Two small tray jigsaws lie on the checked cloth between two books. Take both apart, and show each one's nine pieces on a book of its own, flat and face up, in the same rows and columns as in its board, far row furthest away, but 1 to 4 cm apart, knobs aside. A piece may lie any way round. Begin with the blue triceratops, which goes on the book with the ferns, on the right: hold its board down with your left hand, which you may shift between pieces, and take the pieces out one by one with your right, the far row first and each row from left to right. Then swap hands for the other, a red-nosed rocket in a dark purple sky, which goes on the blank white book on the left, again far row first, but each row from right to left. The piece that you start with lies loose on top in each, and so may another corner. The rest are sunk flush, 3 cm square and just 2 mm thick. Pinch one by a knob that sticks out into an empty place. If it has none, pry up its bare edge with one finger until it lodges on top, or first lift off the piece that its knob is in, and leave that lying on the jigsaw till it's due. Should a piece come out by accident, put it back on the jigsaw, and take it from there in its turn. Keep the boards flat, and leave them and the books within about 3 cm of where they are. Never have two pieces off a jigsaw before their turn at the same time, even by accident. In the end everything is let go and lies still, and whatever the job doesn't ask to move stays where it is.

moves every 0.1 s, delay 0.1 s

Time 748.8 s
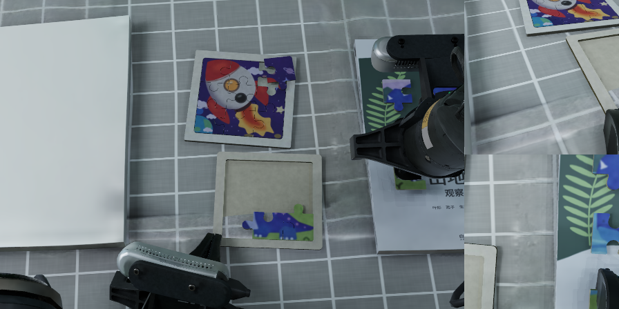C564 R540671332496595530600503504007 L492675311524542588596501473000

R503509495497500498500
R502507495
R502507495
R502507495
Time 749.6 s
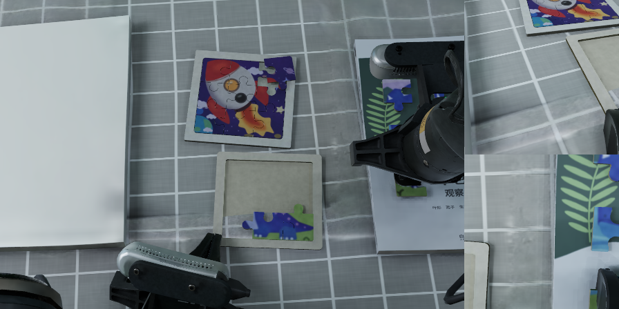C564 R540674331498596528600501504007 L492675311524542588596501473000

hold
hold
hold
R499491502503500502528
R497482504506500504528
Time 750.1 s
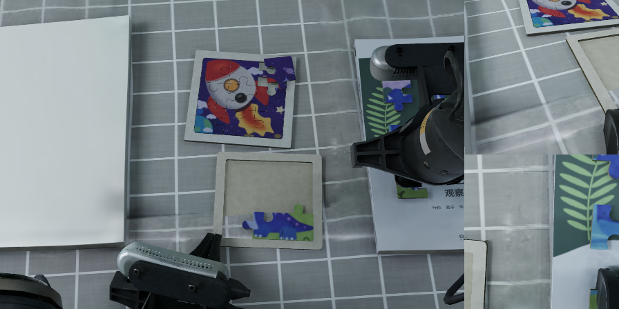C564 R541674331498596527600501504018 L492675311524542588596501473000

R493481504506493503517
R490483503505485503500
R486487501504479502500
R482489500504476502500
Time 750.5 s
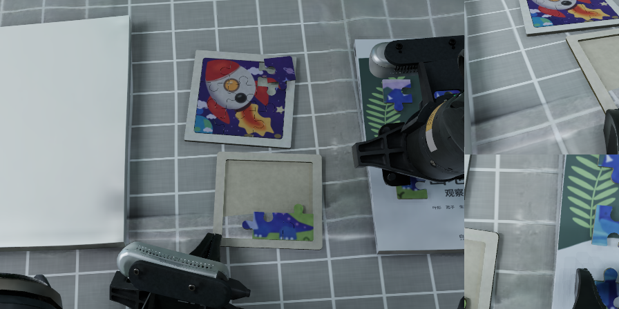C564 R539670330493595530599502516034 L492675311524542588596501473000

R478490500505476503500
R474490499505476503500
R470490498505476503500
R468490497506476503500
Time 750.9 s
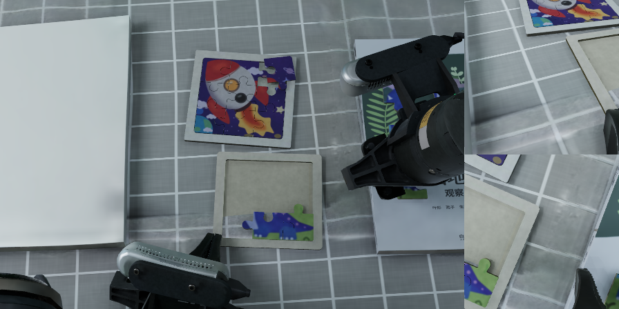C564 R533669328485595527591503542034 L492675311524542588596501473000

R465490498506476503500
R464491498506476503500
R463492498505476503500
R463494497505476503500
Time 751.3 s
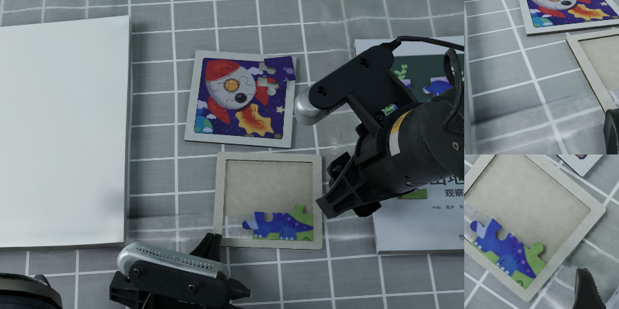C564 R522668325476594524576503565034 L492675311524542588596501473000

R463495496505476503500
R464496495504476503500
R466497495504476503500
R467498495504476502500
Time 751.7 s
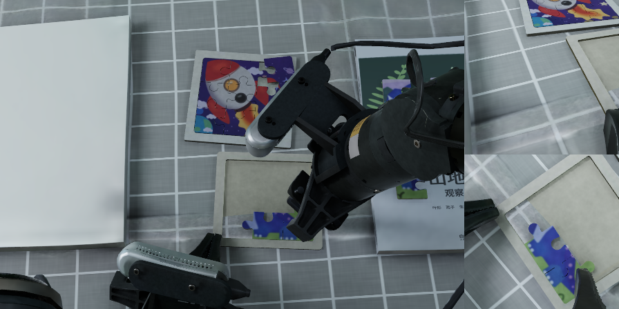C564 R511668322468593519555502584034 L492675311524542588596501473000

R477497497503484502500
R480498497503485502500
R481498497503484502500
R482498498503485502500
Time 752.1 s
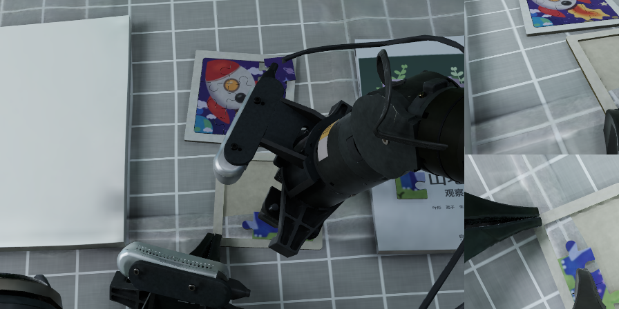C564 R505669320464592514538500593034 L492675311524542588596501473000

R484498498502485502500
R485499498502486502500
R486499498502486501500
R488498499502489501500
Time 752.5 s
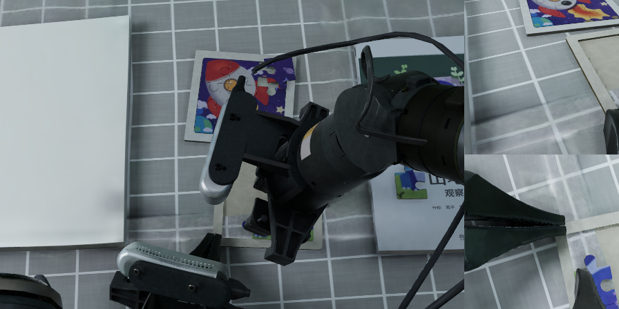C564 R502670319462592510524499597034 L492675311524542588596501473000

R490499500502489502500
R491501500502487502500
R491502499502486502500
R492499501502490502500
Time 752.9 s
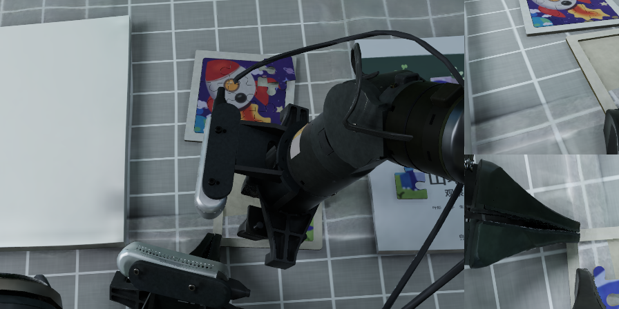C564 R499672318461592506510498599034 L492675311524542588596501473000

R495497502501495502500
R496496504
R496495504
R496495505
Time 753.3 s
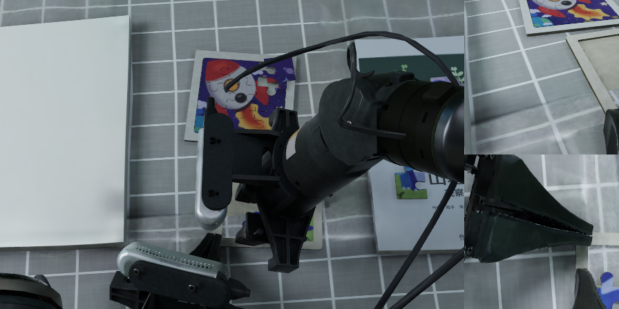C564 R499672317461592503503498600034 L492675311524542588596501473000

R496495505
R498496504
R499498503
hold
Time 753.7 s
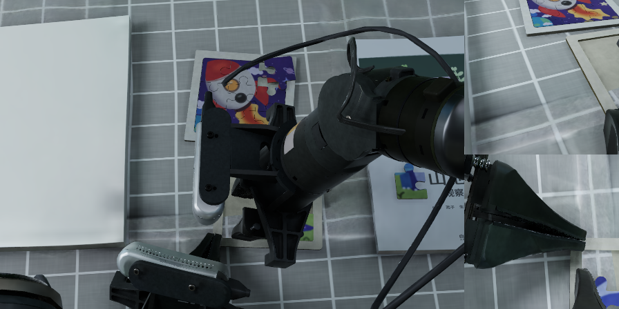C564 R498671318459591504503497600034 L492675311524542588596501473000

hold
hold
hold
R501505499499500499479
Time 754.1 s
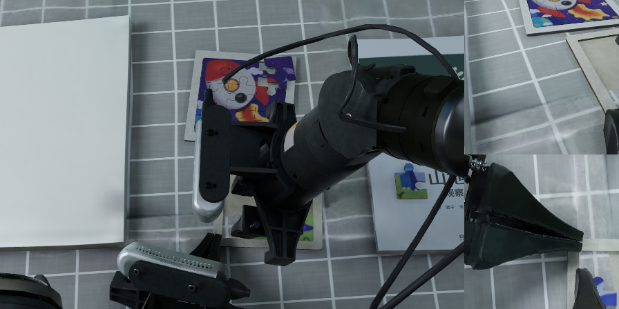C564 R498671318459591504503497600034 L492675311524542588596501473000

R502509498498500498479
R503511497498500498490
R503510497498500498500
R503509498
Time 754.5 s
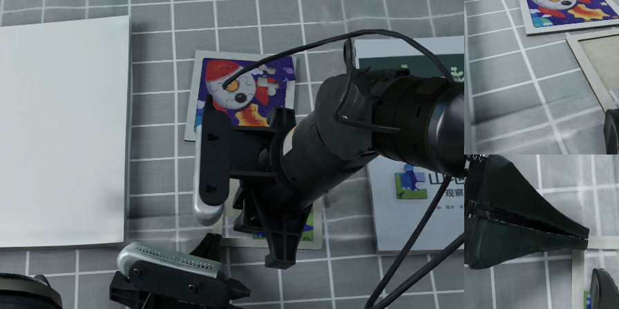C564 R498674318461592502503499600014 L492675311524542588596501473000

R503510498498501498500
R504510497498501498500
R504509497
R503506498
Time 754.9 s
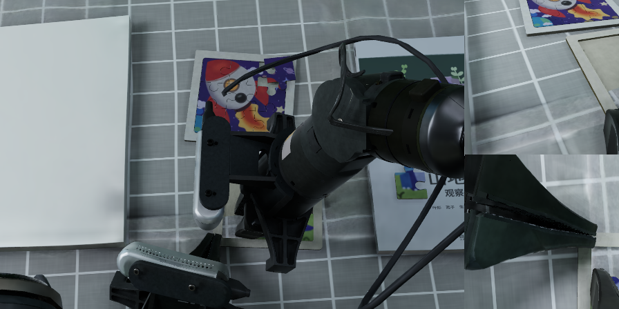C564 R499676317462593500503501600014 L492675311524542588596501473000

R503504498
R503503498
R503503498
R502503498
R502502499
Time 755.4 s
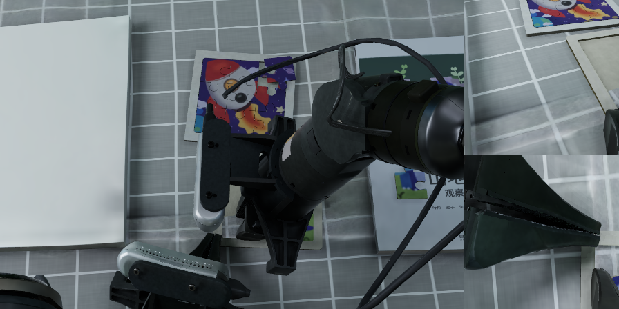C564 R499677317462593500504501600014 L492675311524542588596501473000

R502502499
R502502499
R501502499
R501502499
R501502499
R501501499
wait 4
R501501499500500499492
R501501499500500499492
hold
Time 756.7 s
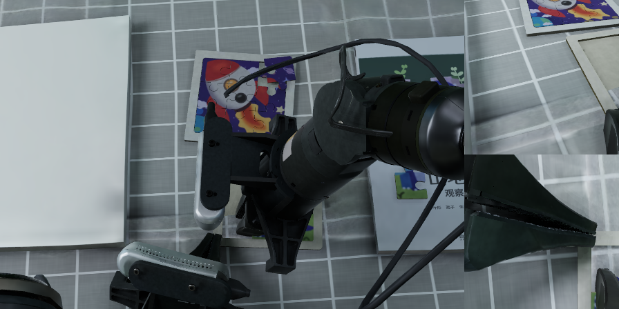C564 R499677317462592502505500600007 L492675311524542588596501473000

hold
R499496499500499500500
R498491500501499501500
R497484502503499503500
